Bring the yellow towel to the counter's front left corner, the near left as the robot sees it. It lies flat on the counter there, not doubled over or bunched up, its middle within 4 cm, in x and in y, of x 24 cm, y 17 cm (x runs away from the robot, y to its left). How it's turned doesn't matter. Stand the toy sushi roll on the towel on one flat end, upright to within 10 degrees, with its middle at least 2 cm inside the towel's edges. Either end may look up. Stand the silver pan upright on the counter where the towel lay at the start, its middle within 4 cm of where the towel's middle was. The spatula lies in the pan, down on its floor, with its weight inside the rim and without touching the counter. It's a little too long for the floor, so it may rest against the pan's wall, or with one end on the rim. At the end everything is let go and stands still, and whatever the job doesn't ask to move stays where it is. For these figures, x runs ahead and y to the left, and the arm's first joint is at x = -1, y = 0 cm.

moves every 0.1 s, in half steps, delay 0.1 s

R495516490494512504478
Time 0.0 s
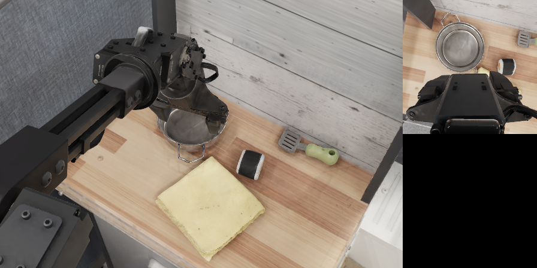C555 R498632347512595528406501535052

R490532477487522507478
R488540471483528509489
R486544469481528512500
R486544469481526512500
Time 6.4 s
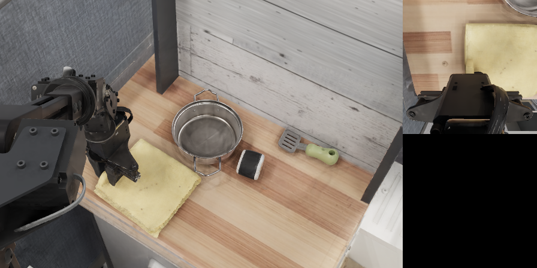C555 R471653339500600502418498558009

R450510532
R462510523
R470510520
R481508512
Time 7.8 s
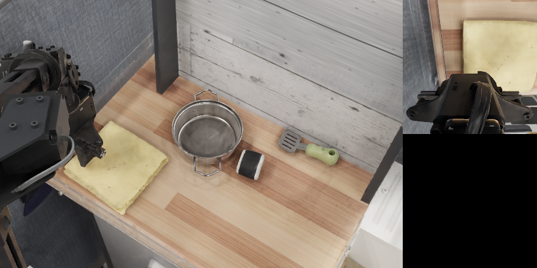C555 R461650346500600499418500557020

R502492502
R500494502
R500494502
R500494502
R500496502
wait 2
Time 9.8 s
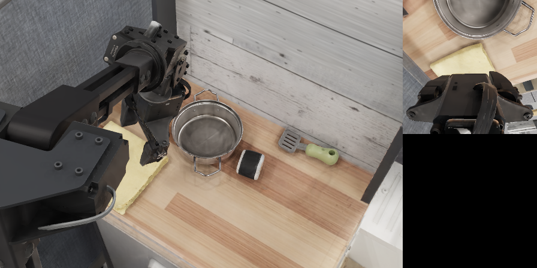C555 R483643345474597501460489591051

R558508495491532517500
R558508495491534517500
R558508495493536517500
R556508494493536519500
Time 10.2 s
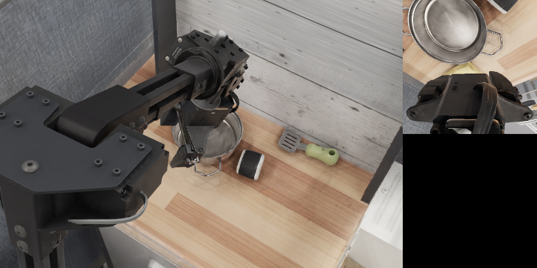C555 R494642344464593504482489598051

R558508493493536519500
R558508493491536519500
R554508494491534517500
R536508495495522510500
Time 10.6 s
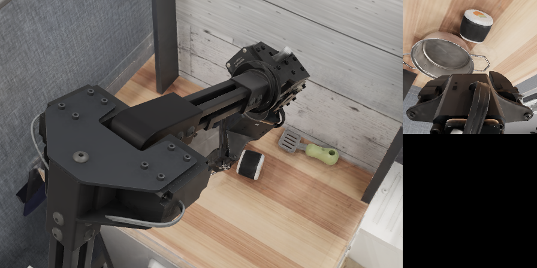C555 R504642344455589510507492599051

R528508496497516510500
R528506498495518510500
R530508498495520508500
R526508496497516508500
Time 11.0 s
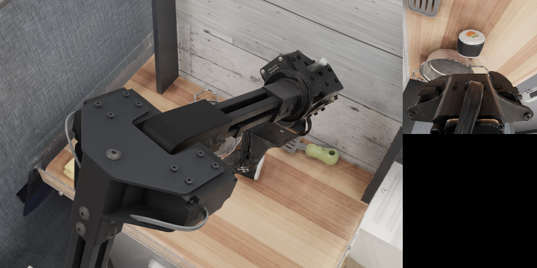C555 R510642343451586514520495598051

R514508497496510506500
R512508499496508506500
R512506499498508506500
R516506499498512506500
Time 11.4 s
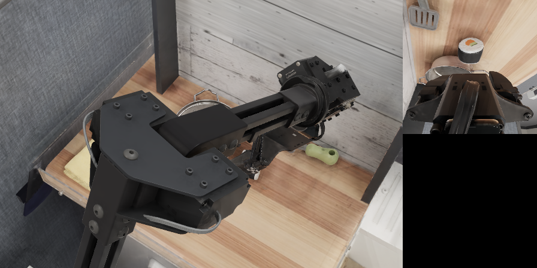C555 R513642343450585516526497597051

R516508497497512508500
R516508497496512506500
R510508497496508504500
R504508498
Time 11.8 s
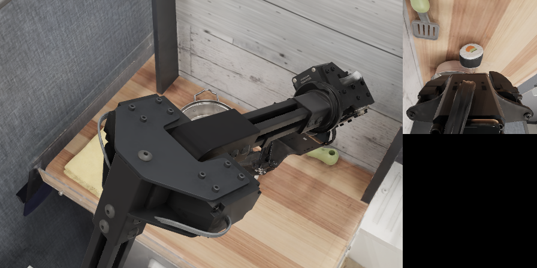C555 R516642343448584519532498595051

R500506500
R500506498
R500508498
R500508500
R500506498
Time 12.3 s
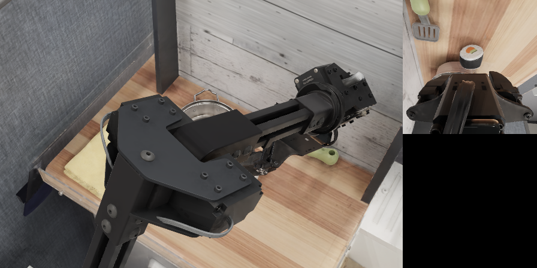C555 R516643343448583519533499594051

R502504500
R500500500
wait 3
R500522498
R502542498
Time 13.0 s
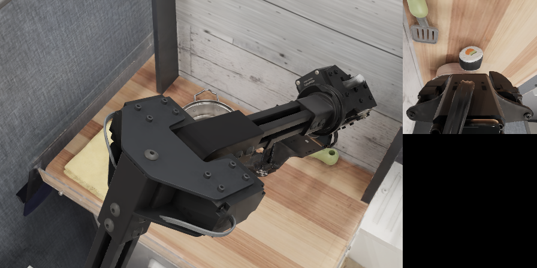C555 R516643343448583519533500594051

R502546496
R502544496
R500534498
R498524498
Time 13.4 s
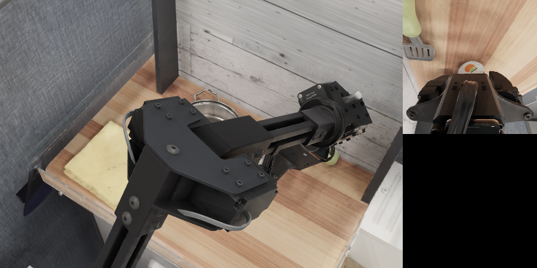C555 R517651343447583519534501594051

R498512498502498500471
R500506498502498500471
R500504498502498500484
R500504498502498498491
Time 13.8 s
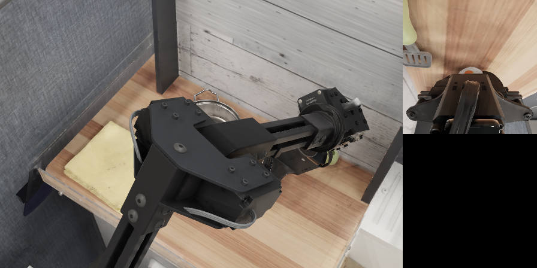C555 R517653343446582519534501594032

R500504500500498498491
R500504500500498498491
R500488500
R498472500
R496452502
R498436506
R498454506
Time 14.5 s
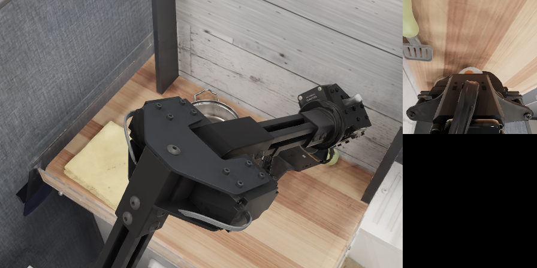C555 R516649343446582519535501594031

R502478504
R502490502
R500490504
R500488504
R500490504
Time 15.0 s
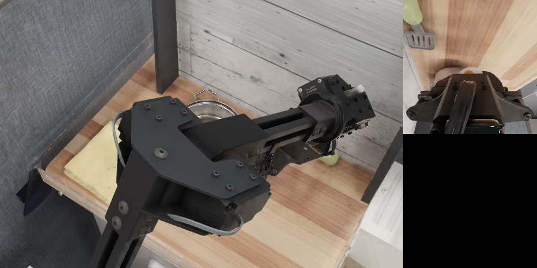C555 R516646343446582520535500594031

R500492502
R500494502
hold
hold
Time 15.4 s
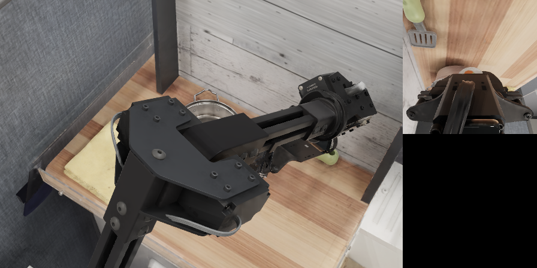C555 R517645343446582520535500594031

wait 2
R492490499501494486490
R484482499502488470490
R478476500503486464490
R468482501503484464490
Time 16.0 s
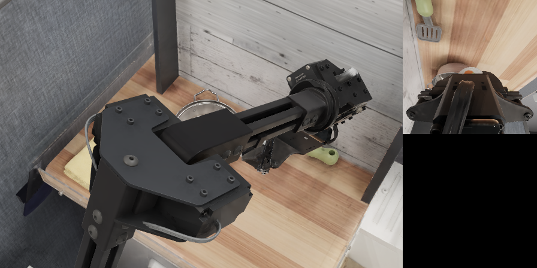C555 R516641343457588519531495595031

R466486501503484464490
R466486501503484464490
R462490501501484464490
R460492501501484464490
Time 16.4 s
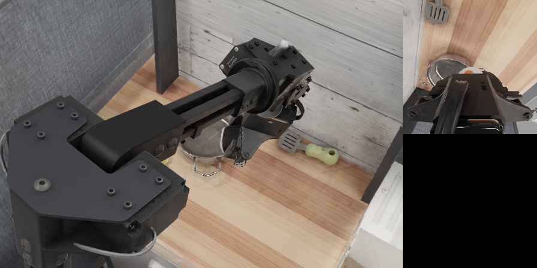C555 R511638343480597517519487597031

R458496501503482464490
R456498501503482466490
R454500502501482466490
R456502501503482464490
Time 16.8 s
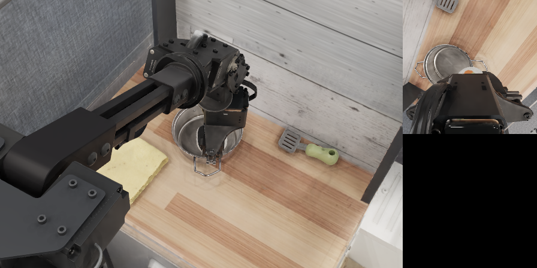C555 R504637343505599516506484598031

R452502504503482464490
R450502502501482466490
R446504504501480466490
R448506502501478466490
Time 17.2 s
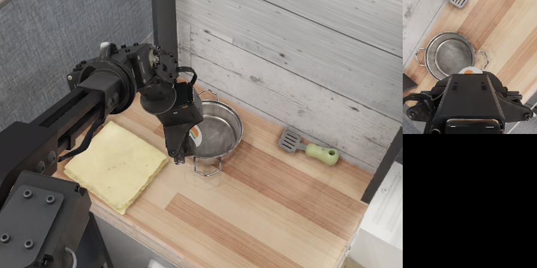C555 R496637343530594518493483598031

R450510502499478466490
R454510502499480466490
R458512499499480466490
R464516497497482464490
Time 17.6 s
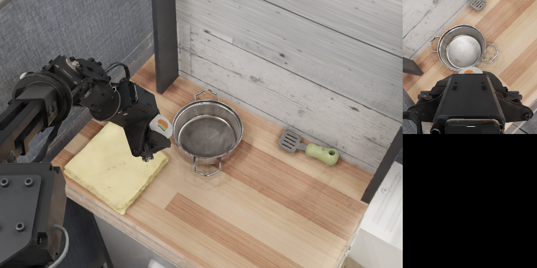C555 R487636345550582527477482596031

R465524495495482464490
R467528495495482464490
R465532495495482464490
R466534497493484464490
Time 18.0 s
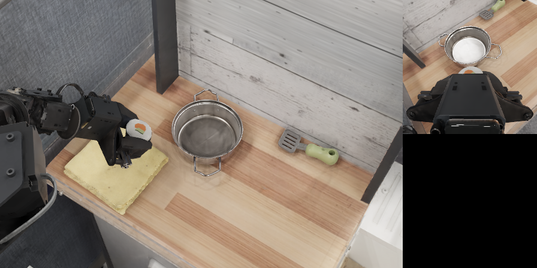C555 R482639345567566533465489593031

R456548498492488479490
R452558500493494492490
R470540498494496496490
R488526499496498498490
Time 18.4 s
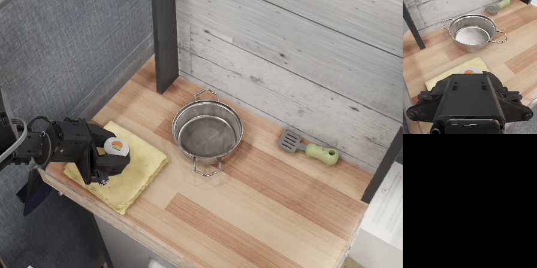C555 R475647344573558535459498591031

R496522500
R496518498496498498518
R496512498496496498518
R496506500498498500511
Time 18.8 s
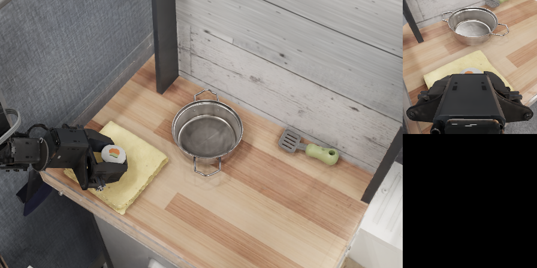C555 R474650343574558534460498591041

R498506498
R498506500
R498508498
R500490498
R502470498
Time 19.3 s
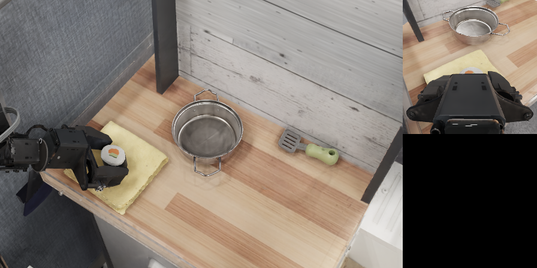C555 R474650343574558534459499591047

R504450498
R506434498
R506456500
R502482500
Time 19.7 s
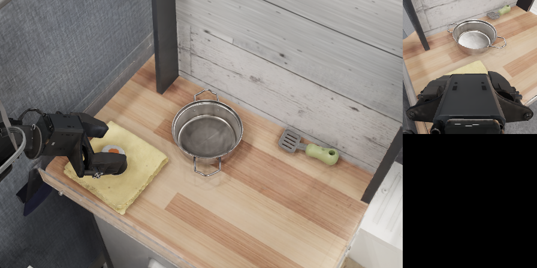C555 R474642344573558536457499590047

R502496498
R502496498
R504496500
R504496500
R502496500
hold
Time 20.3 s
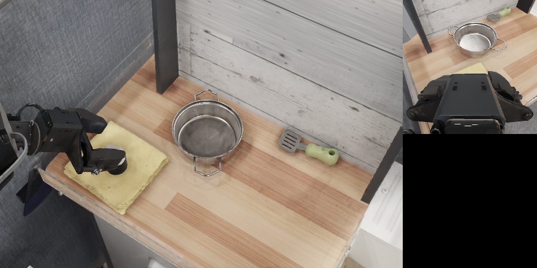C555 R474641344573558536457499590047

hold
hold
hold
R511504507489494509480
R521506516477486518480
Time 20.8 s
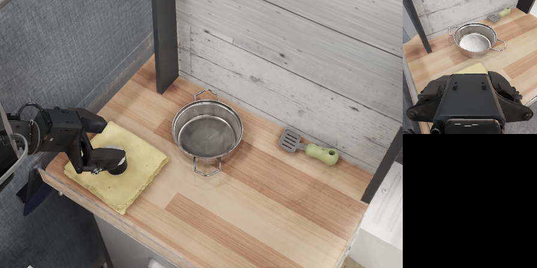C555 R474641344573559536455501589043

R528506524480488524489
R532504526480490526500
R532506524480488524500
R532504524482490524500
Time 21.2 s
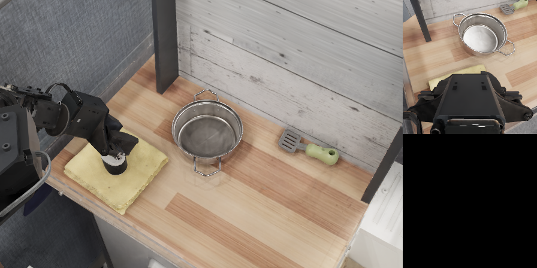C555 R478642347559575530445511583028

R530504524480488524500
R532504526480488524500
R532506526478490524500
R532510526478490522500
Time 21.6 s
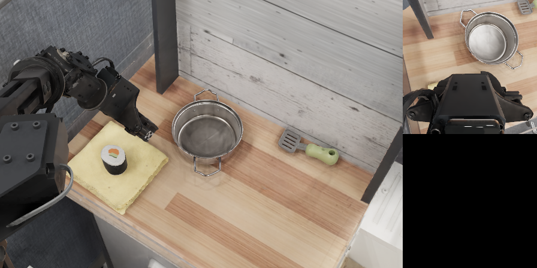C555 R483642352541588522434513574028

R534514523478490522500
R534514519476490522500
R525510512485496511500
R521510510489498509500
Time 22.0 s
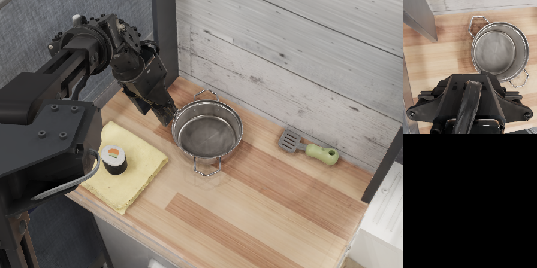C555 R488643357526596512425512565028

R517512511485494513500
R519512513485496513500
R517510507489498509500
R515510507491496507500
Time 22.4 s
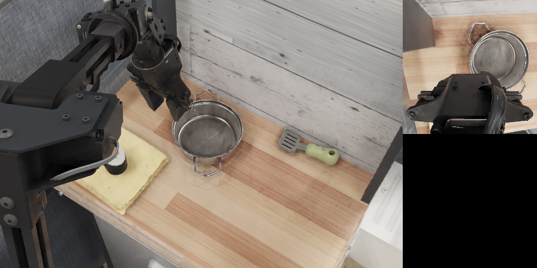C555 R491644359518598504421512560028

R512510505489494507500
R515510507489496509500
R515512507489496509500
R510510505492500505500
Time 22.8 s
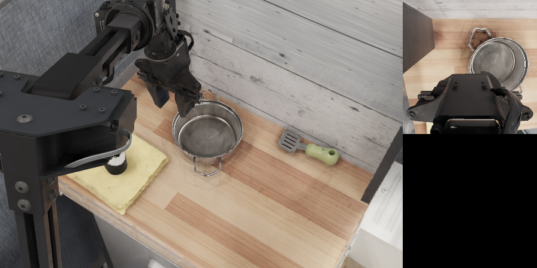C555 R493644361512599498417511555028

R506508502
R502508500
R502508500
R502508498
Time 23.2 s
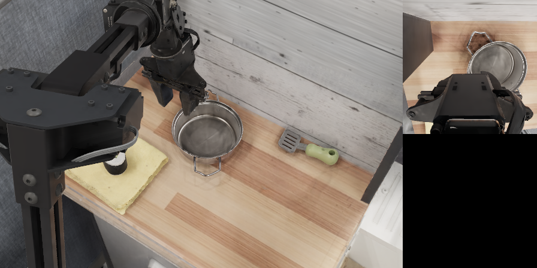C555 R494644361511599496417511555028

R502506498
R502506500
R500504500
hold
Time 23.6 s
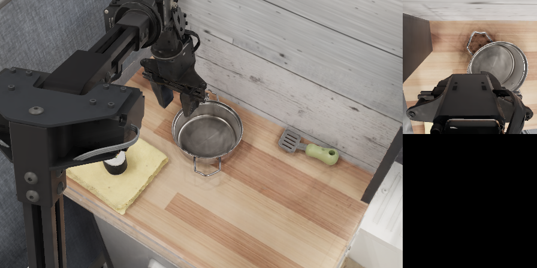C555 R494645361511599495417512555028

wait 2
R500524498
R498546496
R498536496
R500526494
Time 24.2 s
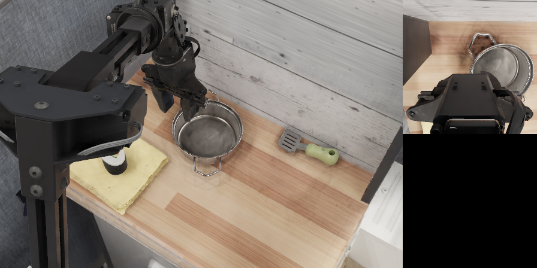C555 R494649361511599495417512554028

R500520498
R500516496500500500473
R500508498500500500473
R500504498500502500487
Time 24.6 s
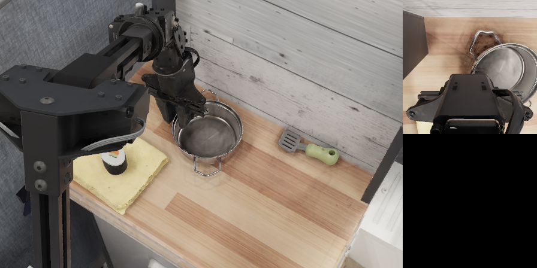C555 R494652361510599495417512554010

R500502500500500500495
R500502500500500500495
R500504498500500500495
R500470500
R498434504
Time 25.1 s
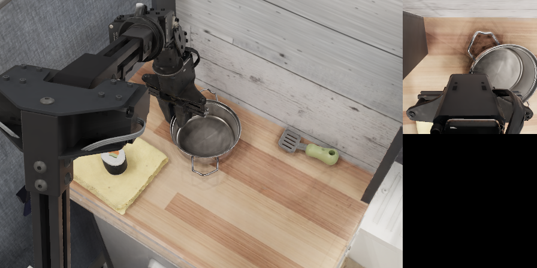C555 R494652361510599495417512554007

R496448506
R499468510508500497495
R498484504
R498488504
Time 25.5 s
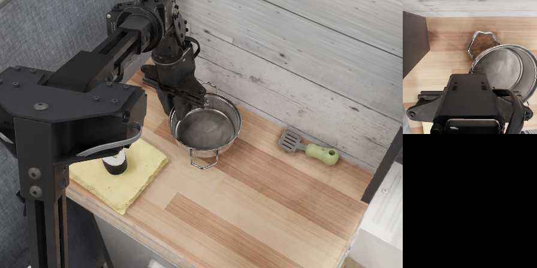C555 R494647360510599493418512555007

R500486504
R498488502
R498492502
R500494502
